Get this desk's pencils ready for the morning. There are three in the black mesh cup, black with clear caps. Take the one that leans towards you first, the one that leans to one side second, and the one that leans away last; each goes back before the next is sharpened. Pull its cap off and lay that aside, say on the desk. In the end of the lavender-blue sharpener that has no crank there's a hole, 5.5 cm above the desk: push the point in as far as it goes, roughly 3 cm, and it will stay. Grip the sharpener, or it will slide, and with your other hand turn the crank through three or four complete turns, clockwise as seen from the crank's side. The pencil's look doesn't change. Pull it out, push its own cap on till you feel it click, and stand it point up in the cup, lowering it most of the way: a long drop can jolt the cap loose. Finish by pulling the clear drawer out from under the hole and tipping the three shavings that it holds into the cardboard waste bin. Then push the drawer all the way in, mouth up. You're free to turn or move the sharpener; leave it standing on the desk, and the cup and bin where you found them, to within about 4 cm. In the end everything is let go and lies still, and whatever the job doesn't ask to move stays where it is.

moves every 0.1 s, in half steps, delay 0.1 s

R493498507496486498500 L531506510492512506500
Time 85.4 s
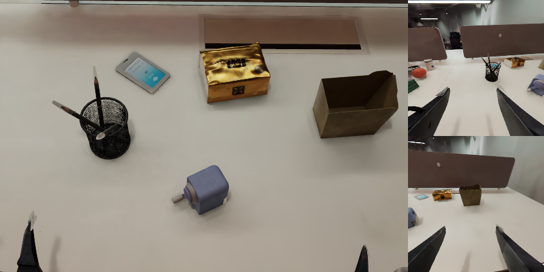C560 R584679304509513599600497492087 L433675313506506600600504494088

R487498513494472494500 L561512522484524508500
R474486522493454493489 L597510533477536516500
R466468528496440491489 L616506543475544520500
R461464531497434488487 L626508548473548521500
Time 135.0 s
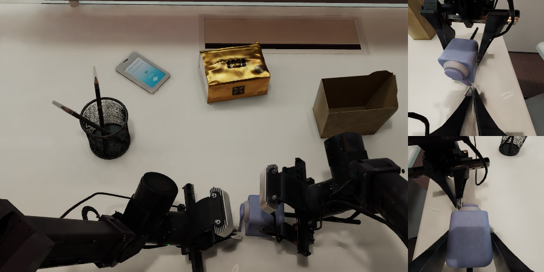C560 R536705328429571503507503600057 L525711322587548511513499401005

L499510544
L505500554
L501502545
L498494540
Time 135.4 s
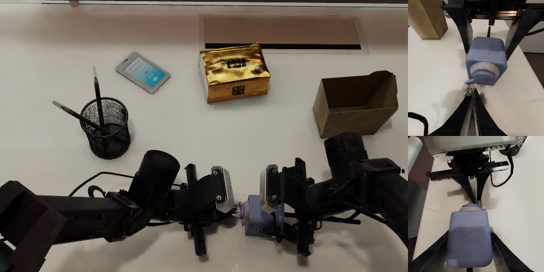C560 R536705328429571503507503600057 L525712332587547512513500401005

L501484540
L500460536
L499446520
L501432497
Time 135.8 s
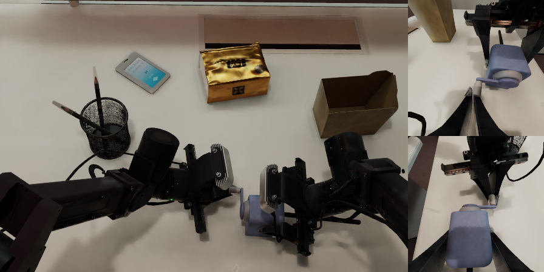C560 R536705328429571503507503600057 L525708340587548512514499401005

L501418487
L500428461
L500444440
L499472423
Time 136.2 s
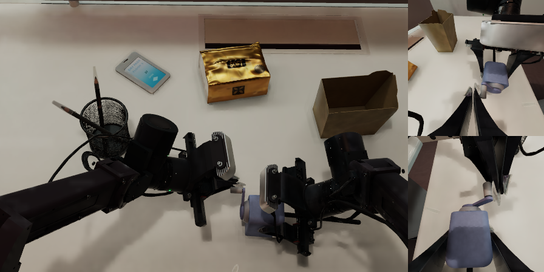C560 R536705328429571503507503600057 L525695337587548512513500401005

L497490420
L497496449
L499508455
L496524452
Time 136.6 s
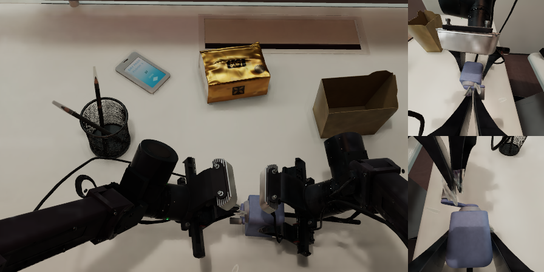C560 R536705328429571503507503600057 L524694324587549510512499401005

L499520460
L500528483
L502534499
L501546497
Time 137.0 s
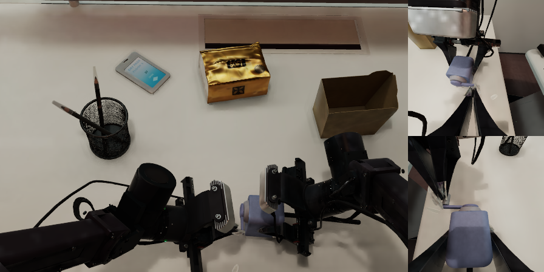C560 R536705328429571503507503600057 L524699317587548510512499401005

L501532497
L502520506
L503518512
L501524512
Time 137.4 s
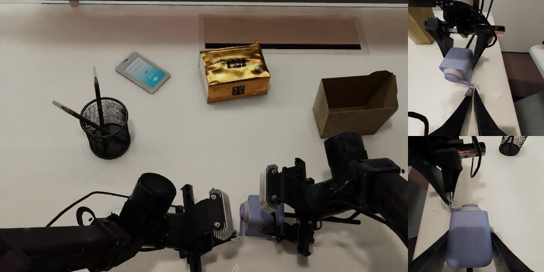C560 R536705328429571503507503600057 L524705317587548510512499401005

L501518512
L501512512
L501510509
L501512509
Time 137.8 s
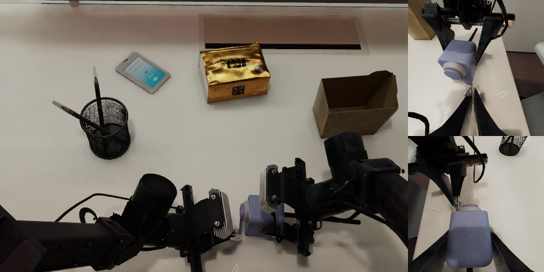C560 R536705328429571503507503600057 L524709318587549511513499401005

L503512508
L502508506
hold
hold
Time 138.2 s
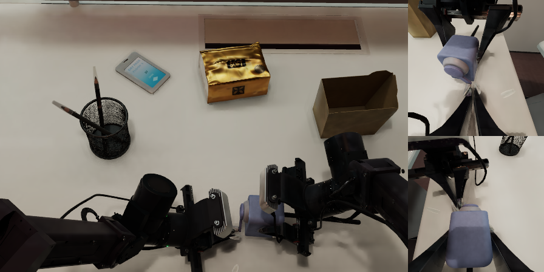C560 R536705328429571503507503600057 L524711320587549511513499401005

hold
hold
L501504531
L501510559
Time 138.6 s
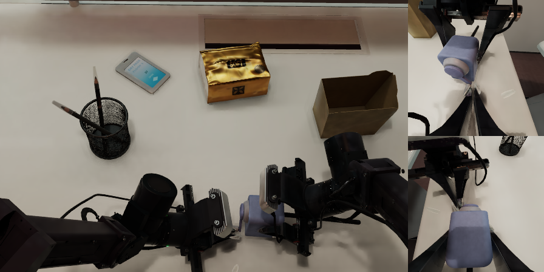C560 R536705328429571503507503600057 L524711320587548511513499401005

L499512549
L500510546
L504506553
L499504542
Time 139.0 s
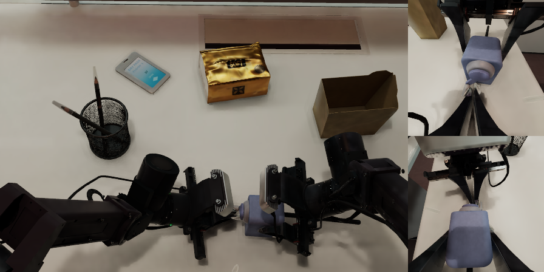C560 R536705328429571503507503600057 L525712331587547511513500401005

L495490535
L500476532
L501452526
L499440513
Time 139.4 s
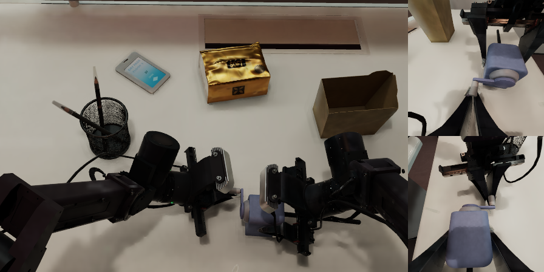C560 R536705328429571503507503600057 L525709339587548512514500401005

L498430489
L500420478
L499436452
L500458432
